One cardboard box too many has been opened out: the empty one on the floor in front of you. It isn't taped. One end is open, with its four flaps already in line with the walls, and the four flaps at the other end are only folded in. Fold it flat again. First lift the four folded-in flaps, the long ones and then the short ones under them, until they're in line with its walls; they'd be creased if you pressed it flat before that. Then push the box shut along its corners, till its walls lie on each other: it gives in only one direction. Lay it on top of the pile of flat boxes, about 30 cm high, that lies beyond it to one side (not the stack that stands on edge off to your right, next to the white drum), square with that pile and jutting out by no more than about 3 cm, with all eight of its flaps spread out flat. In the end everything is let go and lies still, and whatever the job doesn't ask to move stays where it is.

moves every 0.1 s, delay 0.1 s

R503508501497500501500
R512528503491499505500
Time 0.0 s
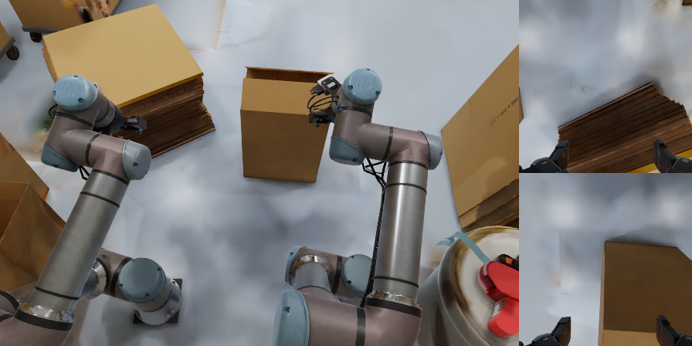C554 R552692436500588548400500501087 L401696432499589545400500497088

R525556505482499511500
R537582503473499520500
R546599499469500531500
R550603494469503541500
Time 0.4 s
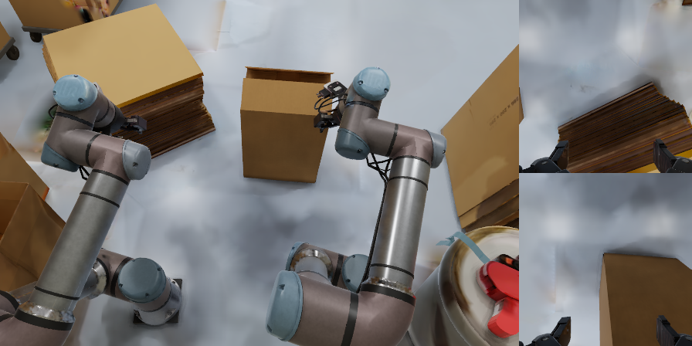C554 R557703437493593536400492500087 L401696432499589545400500497088

R550595491474506549500
R546579490482510551500
R540559491489512548500
R531539494495512538500
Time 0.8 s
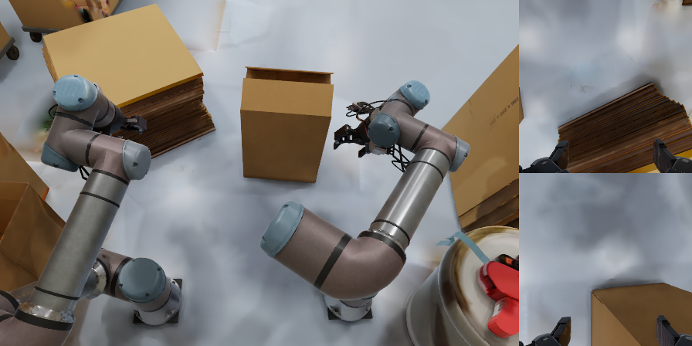C554 R569727435460590514410458510087 L401696432499589545400500497088

R520522497498509526500
R512511499499506515500
R506505500500503508500
R503502500500502504500
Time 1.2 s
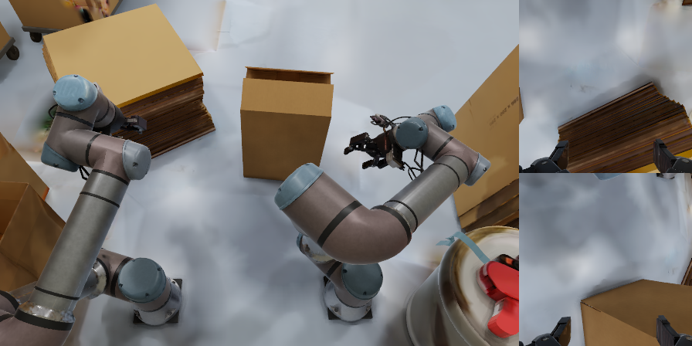C554 R575734434439578515424438518087 L401696432499589545400500497088

R502501500
hold
hold
hold
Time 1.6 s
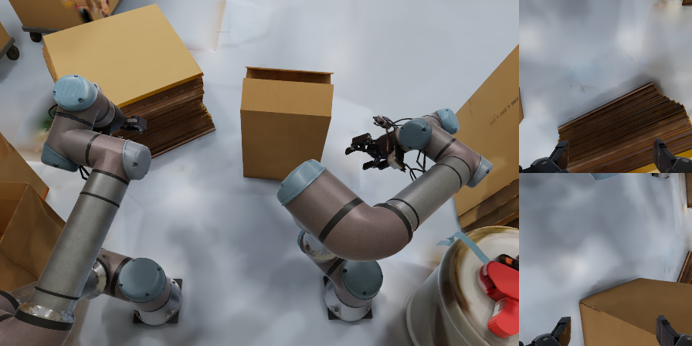C554 R576735434438576516426436519087 L401696432499589545400500497088

hold
L501499501
L503497504500498499500
L507494509500496498500
L512490515500493497500
L518486522501491495500
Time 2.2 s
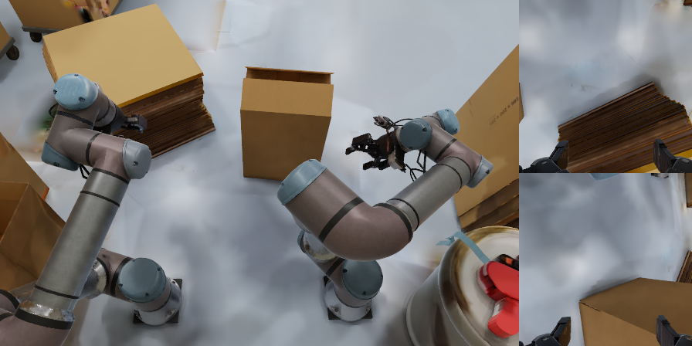C554 R576735434437576516426435519087 L402695432499589545400501496088

L524482528501488494500
L531479534501485492500
L538476540501482491500
L545474544501480490500
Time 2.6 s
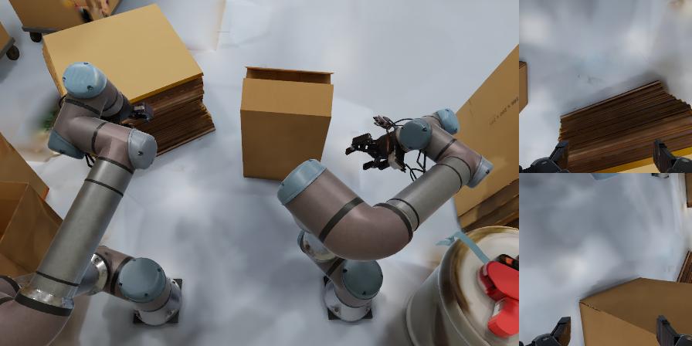C554 R576735434438576516426436519087 L407691439499589546401505487088

L552473548501478489500
L559472551502477487500
L566472553502475486500
L573472554502474485500
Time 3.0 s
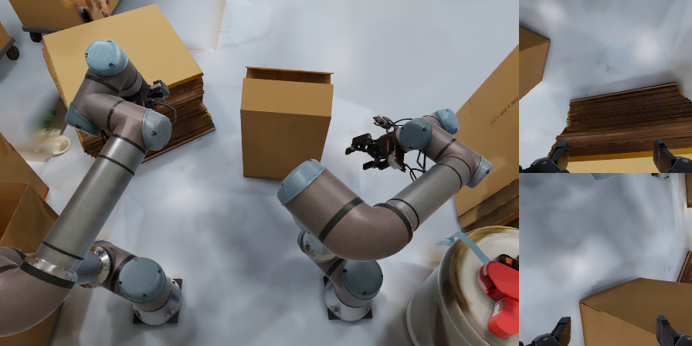C554 R576735434438576516426436519087 L419685450499589546406515469088

L580473554502473485500
L586475553502472484500
L592477551502471484500
L597480548503471483500
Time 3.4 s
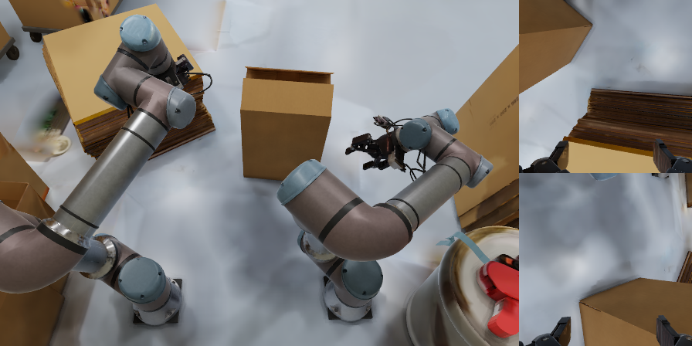C554 R576735434438576516426436519087 L437678463500588547418527450088

L602482544503471483500
L605485539503472482500
L607488535503473482500
L608491529502473482500
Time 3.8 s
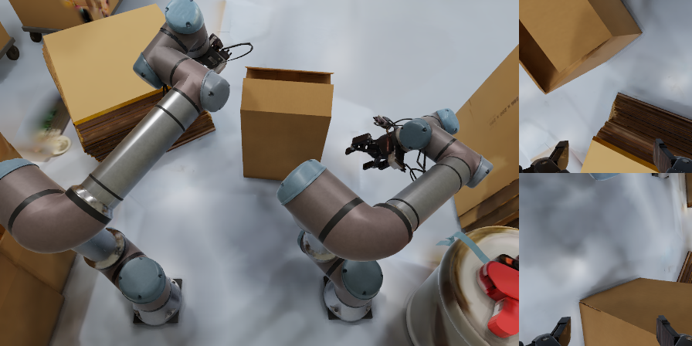C554 R576735434438576516426436519087 L460674474500587549437538433088

L607494524502474483500
L604497519502475483500
L601499514502477484500
L595501510502479485500
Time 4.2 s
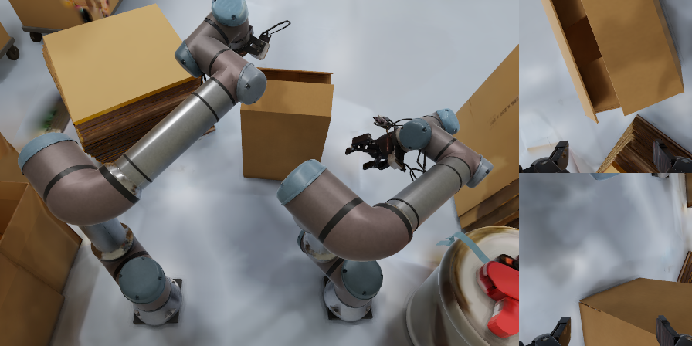C554 R576735434438576516426436519087 L486672480502586551459547422088

L589502506502481486500
L581503503501482487500
L571503501501485488500
L560503499501487490500
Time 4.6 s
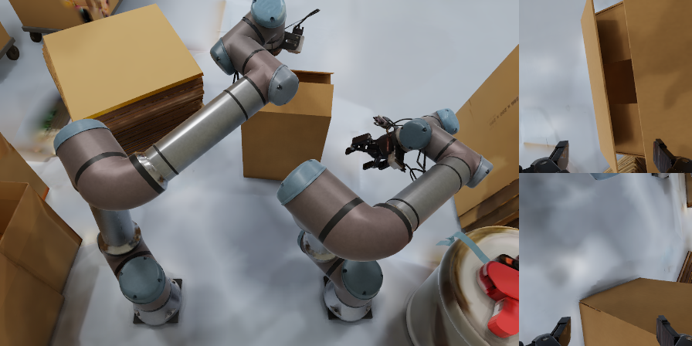C554 R576735434438576516426436519087 L507672482504585553479552418088

L548503499501490492500
L535503499501493494500
L523502499500495497500
L513501499500497498500
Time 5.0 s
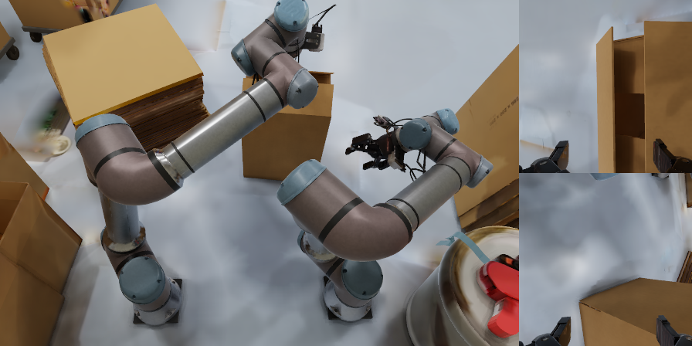C554 R576735434438576516426436519087 L519673482505584554490554417088

L508501499
L504501499
L502501500
hold
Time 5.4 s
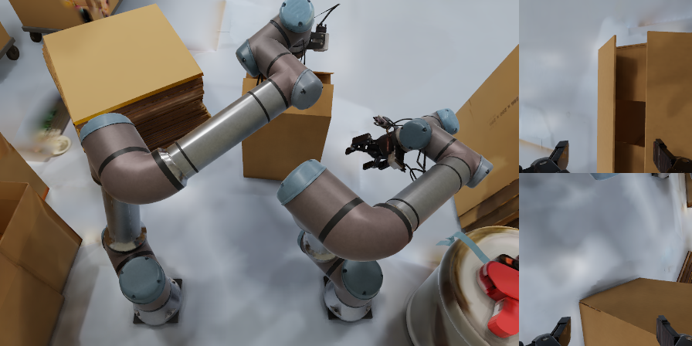C554 R576735434438576516426436519087 L522673481505584554493554416088

hold
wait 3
L500499500500500500460
L500499500500500500460
L500499500500500500460
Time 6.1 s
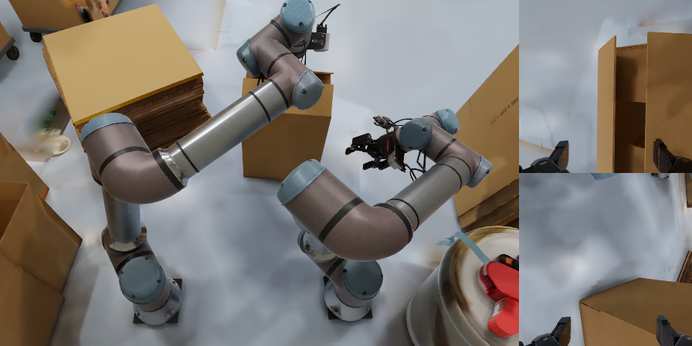C554 R576735434438576516426436519087 L522673482505584554493554416088

hold
L500500500500500500463
L500500500500500500479
L500500500500500500493
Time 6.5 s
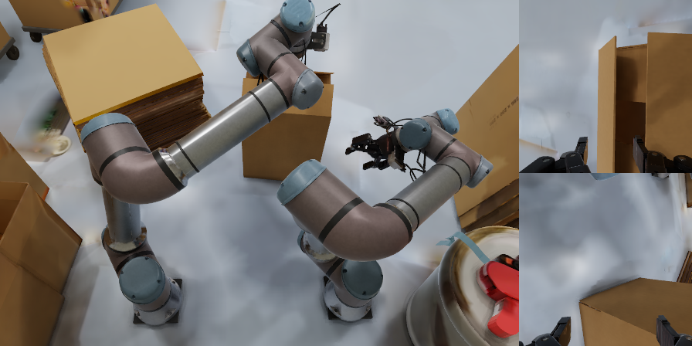C554 R576735434438576516426436519087 L522673482505584554493554416049

hold
hold
hold
hold
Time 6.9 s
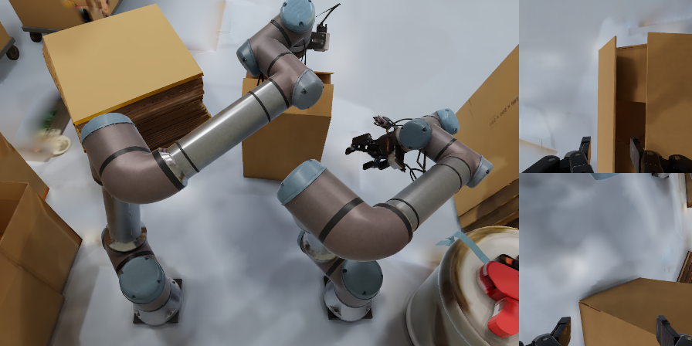C554 R576735434438576516426436519087 L522673482505584554493554416045

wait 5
L500506503499501500487
L500511506498501500487
L500516509498501500487
L499519512497500501490
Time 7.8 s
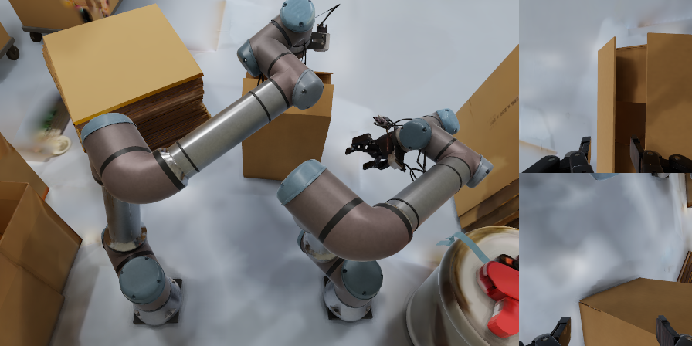C554 R576735434438576516426436519087 L522674482505584554492554416042

L499521513497500501492
L499522513497500501500
L499518511
L499518511
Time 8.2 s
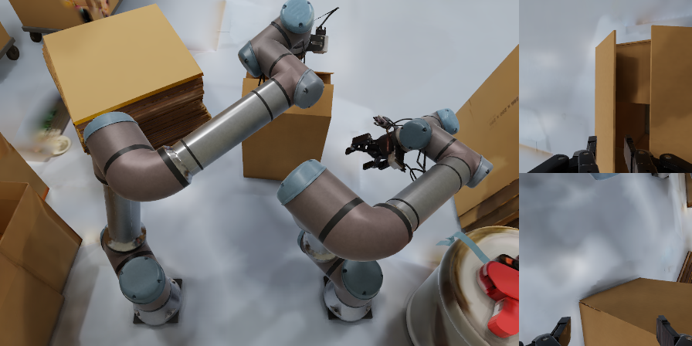C554 R576735434438576516426436519087 L522679485505586552492552415032

L500519511
L500520512499500500500
L500520512
L500520511
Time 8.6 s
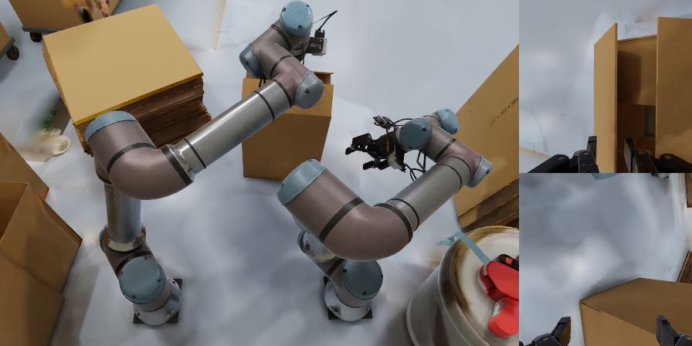C554 R576735434438576516426436519087 L522683487504586551491551414032

L500518511
L500517510
L500516509
L499512507
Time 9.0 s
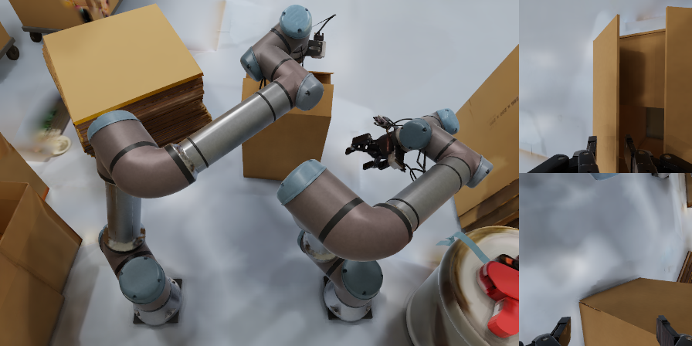C554 R576735434438576516426436519087 L523687490505586550491551414032

L500503511499500500469
L500495516499500500469
L501489520499500500469
L501486521
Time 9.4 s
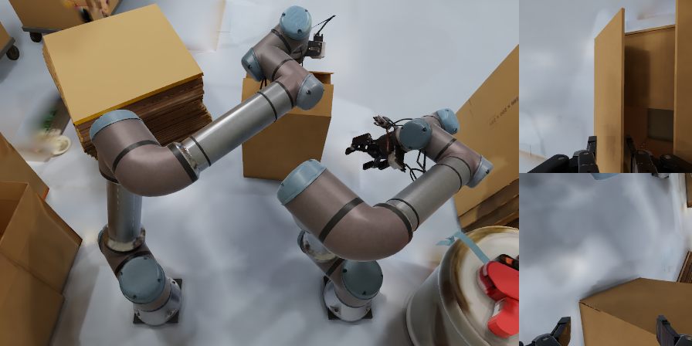C554 R576735434438576516426436519087 L523688492505586550491550414028

L500489517500500500476
L500492512500500500491
L499498507
L499498504
